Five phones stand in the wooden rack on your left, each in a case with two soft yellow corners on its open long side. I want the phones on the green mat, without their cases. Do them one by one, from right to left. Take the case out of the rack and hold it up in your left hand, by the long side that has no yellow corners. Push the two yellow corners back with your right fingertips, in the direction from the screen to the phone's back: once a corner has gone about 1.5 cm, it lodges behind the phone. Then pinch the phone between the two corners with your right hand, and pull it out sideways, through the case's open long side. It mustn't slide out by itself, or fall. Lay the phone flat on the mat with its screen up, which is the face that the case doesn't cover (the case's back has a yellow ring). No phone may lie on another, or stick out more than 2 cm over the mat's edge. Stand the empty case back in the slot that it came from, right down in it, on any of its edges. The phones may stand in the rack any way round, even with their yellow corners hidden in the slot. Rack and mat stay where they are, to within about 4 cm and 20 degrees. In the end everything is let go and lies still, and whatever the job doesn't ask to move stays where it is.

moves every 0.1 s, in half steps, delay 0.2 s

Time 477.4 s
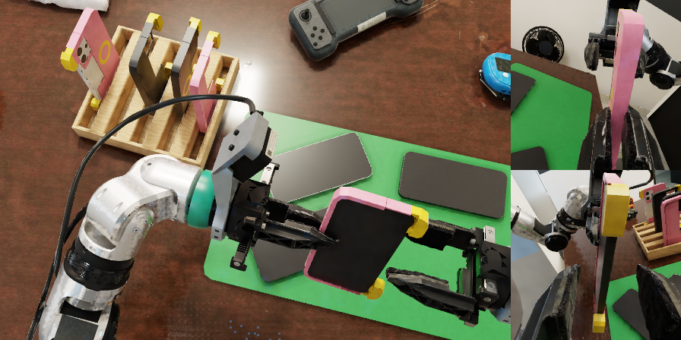C571 R535621273404501529527539588045e572628216 L519624277596501471474460412011e453638257

R506490499 L466496511
R502494502 L479498509
R502496502 L491498504
R502496502 L495500503
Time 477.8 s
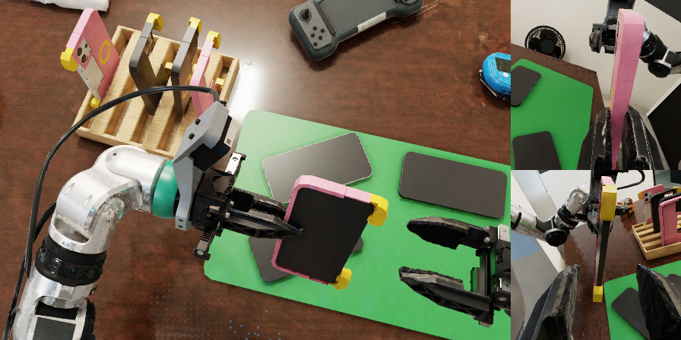C571 R537620273404501529527539588045e574626216 L512624279596500471473461412011e448636257

R502496500 L497500503
R500496500 L497500503
hold
hold
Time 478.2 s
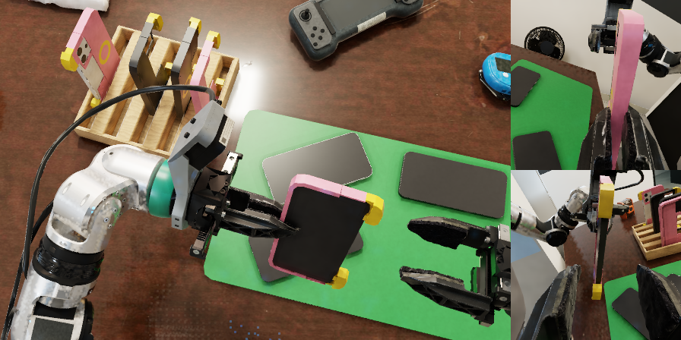C571 R537620273404500529526540588045e574625216 L511624279596500471473461412011e448636256

hold
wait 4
R493490508
R484482514
R465464526
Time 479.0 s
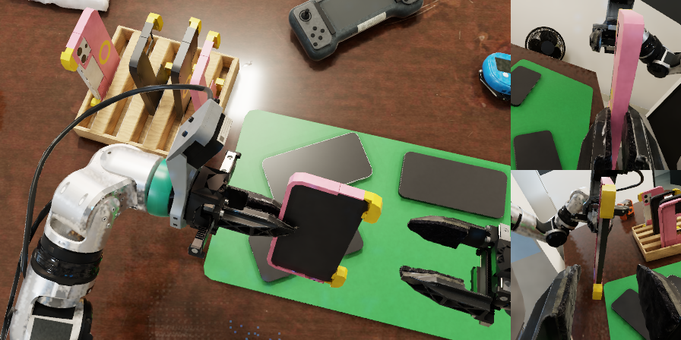C571 R537619273404500529527539588045e574625217 L511624279596500471474460412011e448636257

R450454535497502503500
R458466544
R473488547
R494510550
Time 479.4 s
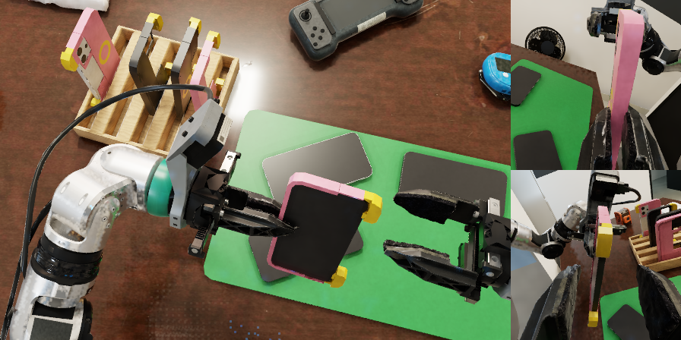C571 R531612279405499530528537589045e573624223 L511624279596500471474460412011e448636257

R505524552
R508524535
R505522525
R496514482
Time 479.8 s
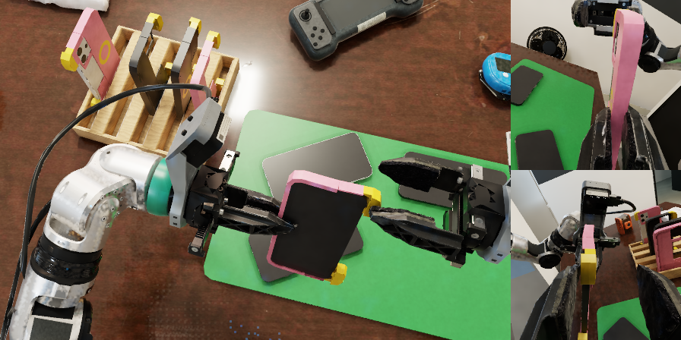C571 R529612286404498529526540588046e572624229 L510624280596500472474460412011e448636256

R488506455
R482522436
R478538435
R478566447
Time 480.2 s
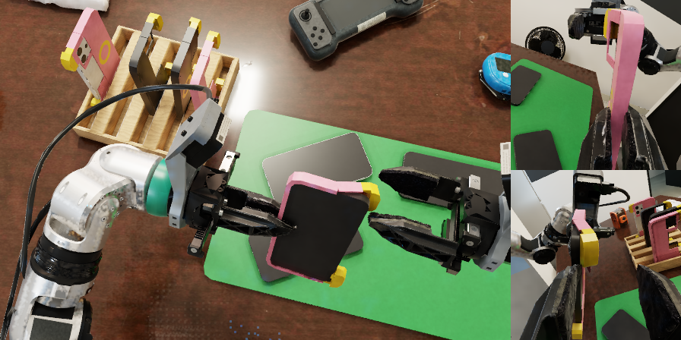C571 R529616283405500531528541587046e572626226 L510624279596500471474460412011e448636256

R481582457508498498500
R480592463505498497500
R482594465
R488574492
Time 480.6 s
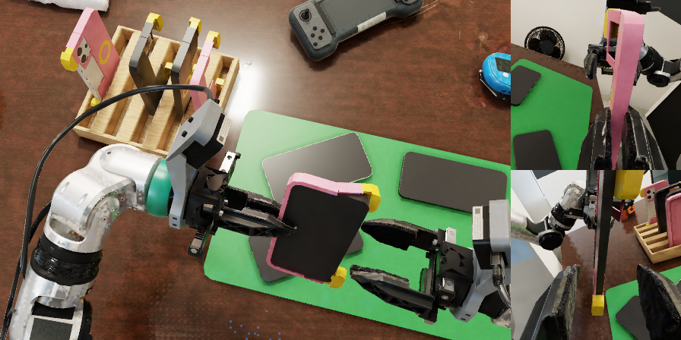C571 R526628273405498531528541587046e569631215 L510624279596500471473460412011e448636256

R496554519
R502538536
R504532538
R503524524
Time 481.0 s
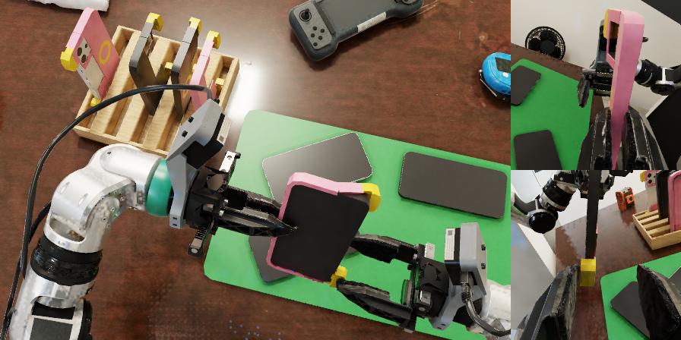C571 R525638273405498530527539588046e565635213 L510624280596500472474460412011e448636256

R499510506
R493486477e518486480
R489466457e526480458
R478440466498496502494
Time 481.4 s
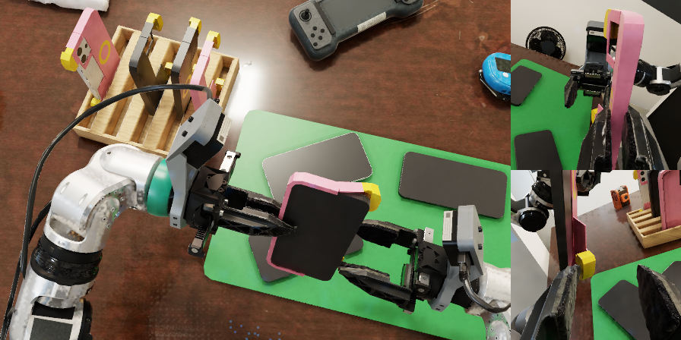C571 R527641277405500531529539588046e565635217 L510624279596500471474460412011e448636256

R469422488501496506494
R471426508501496504486
R475434516498498502489
R479460515498498500495
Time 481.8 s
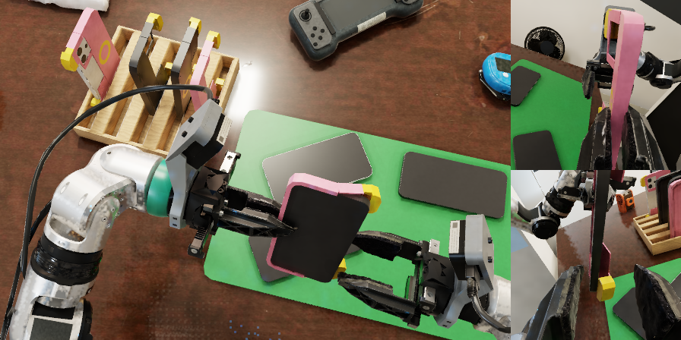C571 R524631273405500531528539588038e569632214 L510624279596500471473460412011e448636256

R479480509
R486496503498498500469
R490500500498498502469
R494502499498498502484
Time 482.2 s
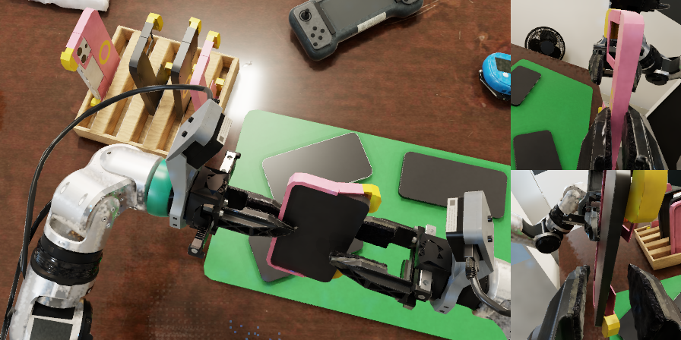C571 R521624276405500531528539588023e570630218 L510624279596500471474460412011e448636256

R494502499498500500493
R494502499498500500493
R494500499500498500493
R496500499
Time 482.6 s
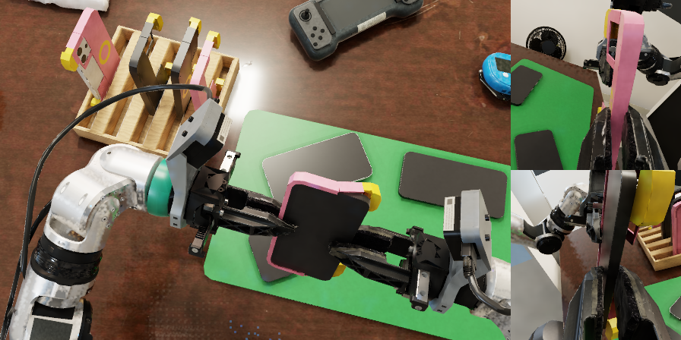C571 R521624276405500530528539588007e570630218 L510624280596500472474460412011e448636256

R496502499
hold
hold
hold
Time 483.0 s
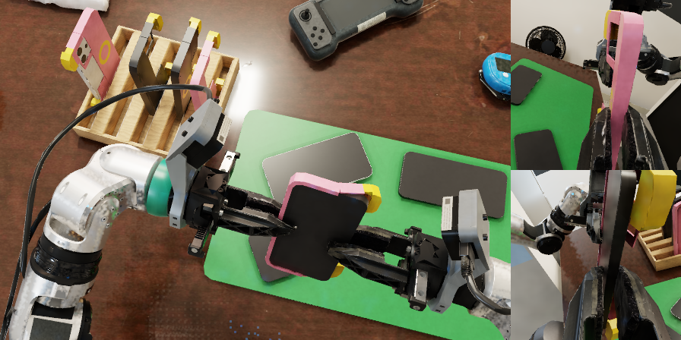C571 R520624276405500530527539588007e569630218 L510624280596500472474460412011e448636256

hold
R505500497 L498500500
R513502495 L496500501
R532502489 L491500504
R548502486 L483500508
R560502485 L476502511
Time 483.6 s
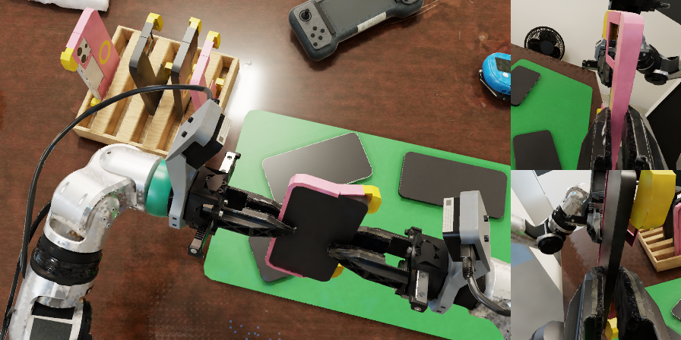C571 R521624275404499529526539588007e570630217 L510624279596500471473460412011e447636256

R564500484 L474502514
R570500485498506502493 L475502526503490497490
R577500486497510503493 L475502536507484494490e478490494
R565504507484528514493 L491502561516466488490e492502490
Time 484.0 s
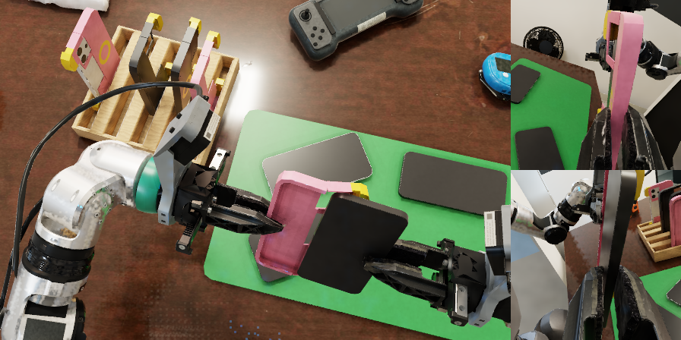C571 R530624272404499528526540588007e572628214 L507623280596499471472460412011e446635256

R549504526476542523493 L507502578521454481490
R537510537468552533493 L513500591524442477490
R535514540464556534493 L503498602526436478490
R536518535464558534493 L491496600528436478490
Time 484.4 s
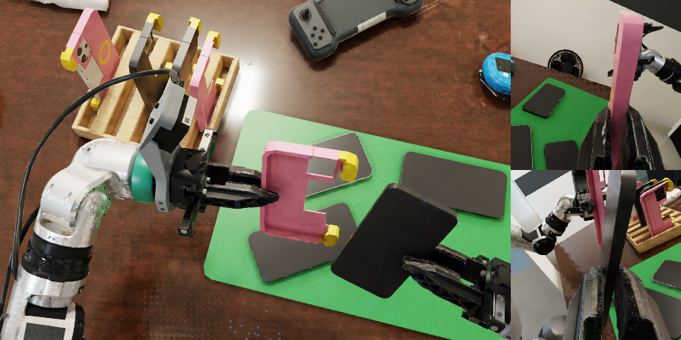C571 R540627274411496546537553576007e572628208 L507622289599490488485471406011e447636255

R538522533464558534493 L480494596528436480490
R543528528464558534493 L470492588526434480490
R544530525464556532493 L463490584526434480490
R547536519464556532493 L452488574526436478490
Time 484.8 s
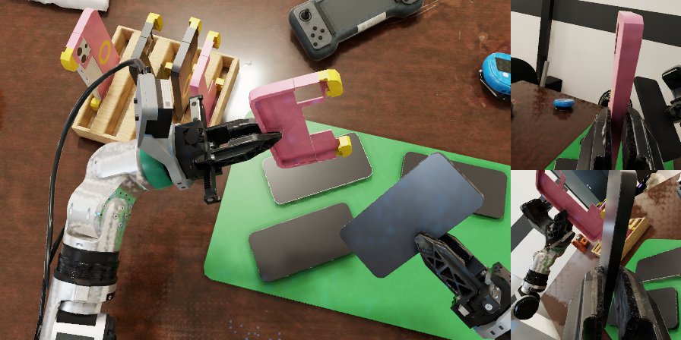C571 R546633280436495576546577544007e565633202 L507620305594472520517486403011e454641252

R546540515464556534493 L447488567526438478490
R548546506464558534493 L436484557528436480490
R549548502464558532493 L431484550528436480490
R548552494466556532493 L408490548524436487490
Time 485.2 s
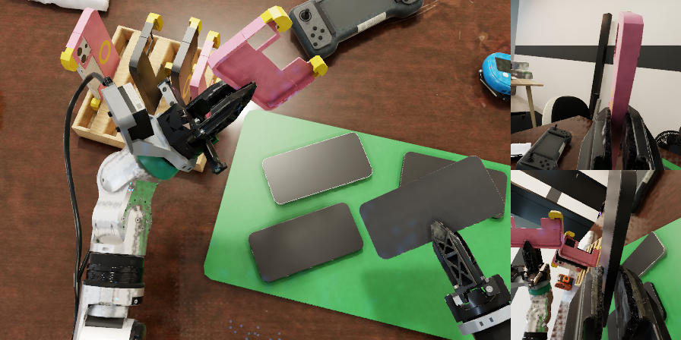C571 R554642283467507594538592507007e556638199 L499617318574452547550493414011e462643251

R543554491466556532493 L390494550517438492490
R534560489466556532493 L370500550508442500490
R526564488465554530493 L359502551503446503490
R513566493471544525493 L361512546495450505490
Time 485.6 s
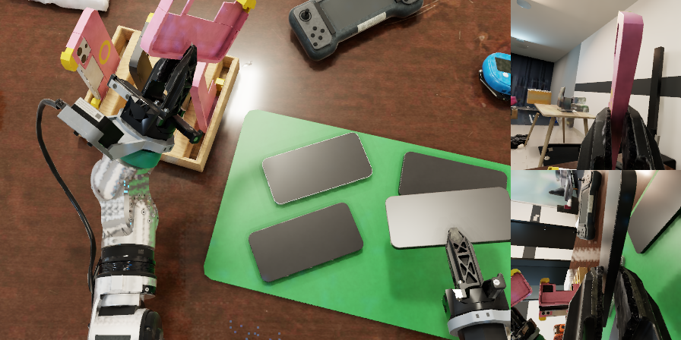C571 R562653282499526597515596474007e546641197 L481615326547439564579496438011e465642253

R505566497473538518493e443510529 L366522543489452506490
R500550500484522510493e462506522 L417562532466468515490
R498536498492508502493 L464596524445484522490
R502516498497500497517 L504614518432498527490
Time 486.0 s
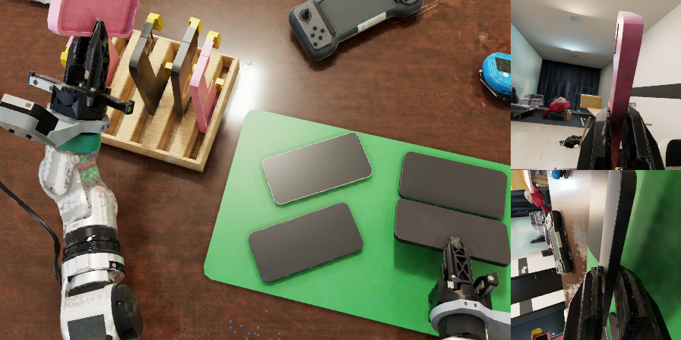C571 R564665281519544588488590458007e536644201 L456618334526442577594495465011e458640257

R494504501502498498517 L516608519432504527490
R493502497500496498513 L516600515440504525490
R492500493 L513594512445502522490
R488500484 L508580507465500516490
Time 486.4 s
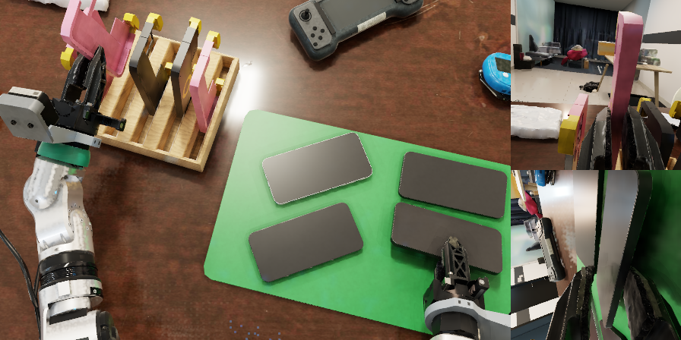C571 R565668281521546586487589456023e534644202 L453636337528478593595494470011e454642251

R487498476 L501568504482500512490
R484496475 L494558501494500509490
R485494487e494494481 L498538500496502509490e505496513
R485494489 L495550497491500508490
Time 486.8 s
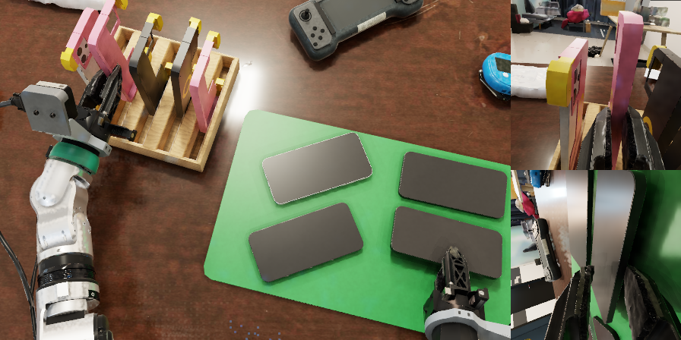C571 R565669277522548585487588454024e533643199 L455648338529495596595494470011e453642251

R486496491 L497552497489500506490
R489498488 L501550496489502506490
R489496496 L502520498497502507490
R489498498 L502510500497502507490
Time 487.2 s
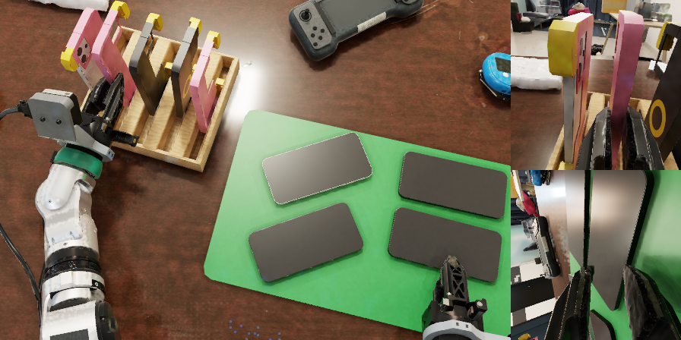C571 R564669275522547586488588455024e532642197 L454654338528498596596494471011e454640253

R490498500 L502508500497502507490
R490498500 L502508500497502507490
R489500498 L502508500497502507490
R490500500 L502508500495502505490
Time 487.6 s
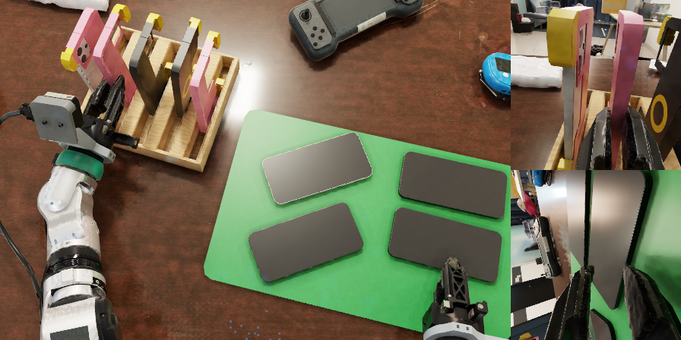C571 R564669274522546586488589455024e532642196 L454655338529497596596494471011e454640254

R492498500 L502508500497502505490
R496498501 L500506498
L500506498
L500506498
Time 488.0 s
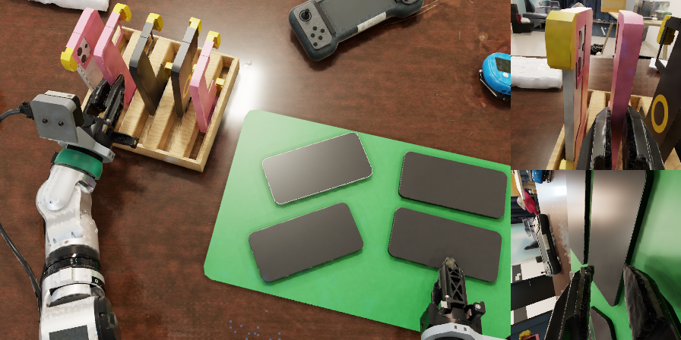C571 R563668274521546586488589455024e532642196 L454655338529498596596496471011e454640254

L500506498
L500506498
L500506498
L500504498
L500504498
L500504500
hold
L500504500
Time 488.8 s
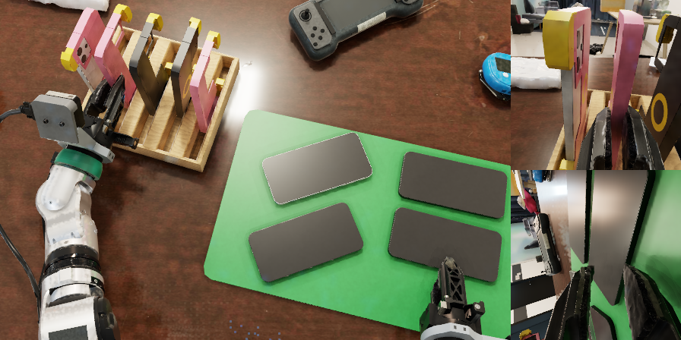C571 R563668274521546586489589455024e532642196 L454655338530498596595497470011e454640254

hold
R499494496 L500504500498500498518
R498488492 L500504500498500498518
R496468489507492494500 L499496496500500500514
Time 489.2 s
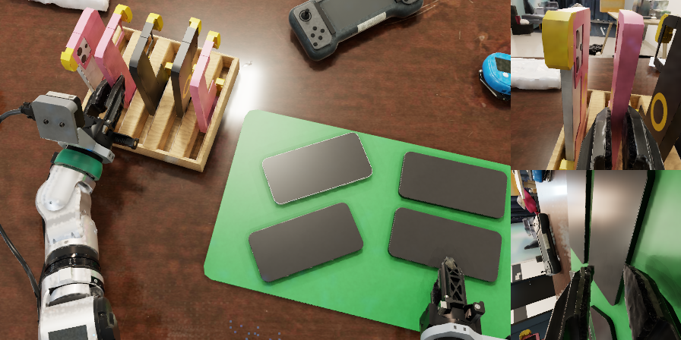C571 R563668274521546586489589455024e532642195 L454656338530498595595497470012e454640254

R496454489512484491500 L497478495508498500500
R494438493523470483512 L491480475506498501508
R497432497530460477512 L488480462506500499507
R495432497532458477515 L484474454508500498506
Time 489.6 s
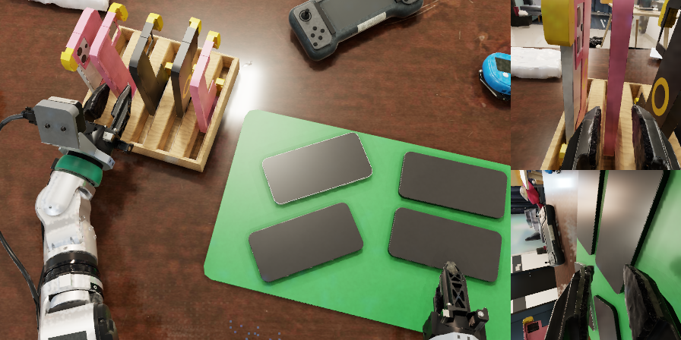C571 R562663272516542589496591458026e534640192 L454659336530503595595497470029e453641251

R497436497530458479510 L484470454509500496500
R499454496521470485507 L487472468509500496500
R505470495514482491500e519496502 L492474481509498496500
R507484494507494496500e499502504 L495478495508498498500
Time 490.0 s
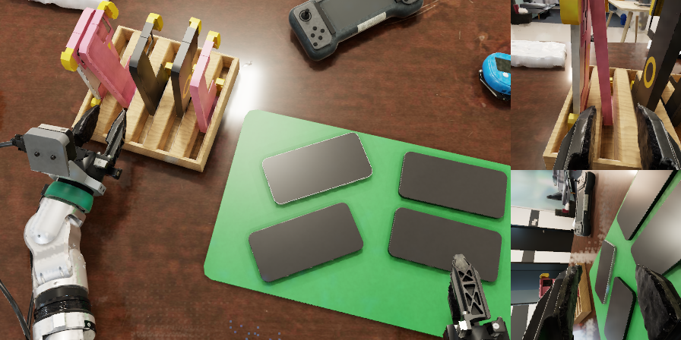C571 R561651273496524597518596477044e544638188 L452659327530503595595497470036e452645242

R509494496 L494482499506498499500
R509500496 L492484502506498499500
R510502498 L492484502506498499500
R510502498 L492484502506498499500
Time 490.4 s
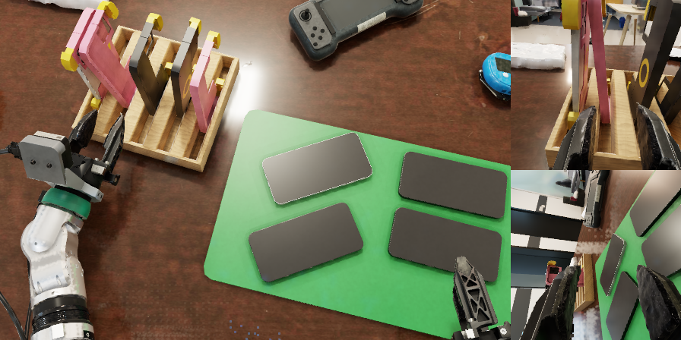C571 R560649272490520598522596483046e546637188 L452658325531502595595497469036e452645240

R510502498 L492484502506498499500
R508502498 L494486501
R504500499 L496490501
L498494500
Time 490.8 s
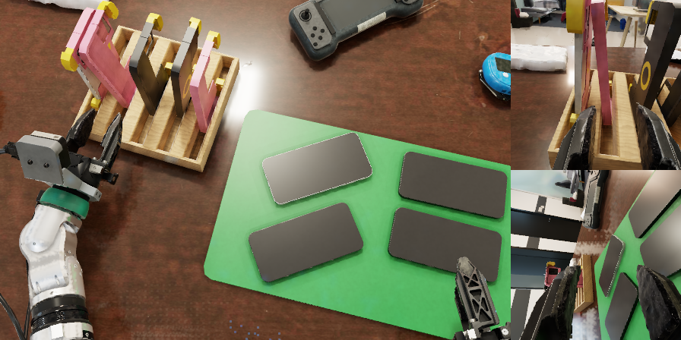C571 R561649272491520598522596483046e546637188 L451657325530501595595496470036e452645240

hold
hold
hold
hold
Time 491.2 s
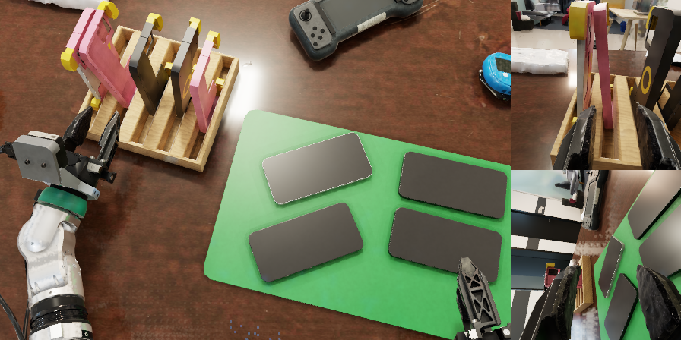C571 R561649272491520598522596482046e546637188 L450656325530500595595497470036e452645240

L498500502498502500500e500500502
L491496506493504506500e500498508
L478496511486504509500e497496515
L465496509478502513500e496494519
L452496504473498510500e496494519
L450498496475496507500e497494517
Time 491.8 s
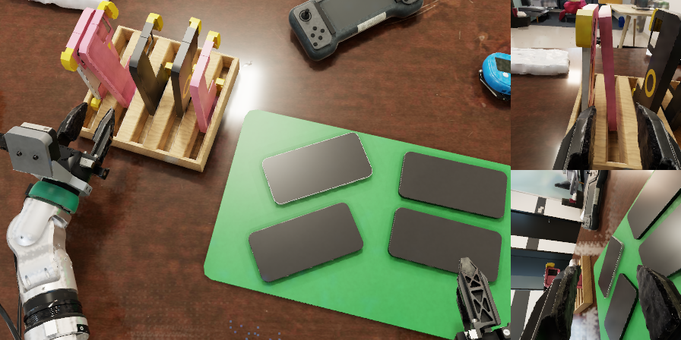C571 R561649272491520598522596482046e546637188 L448654327532504595595498468036e451645241

L460500494480496504500e499496513
L479502496488496503500e499498506
L492502500
hold
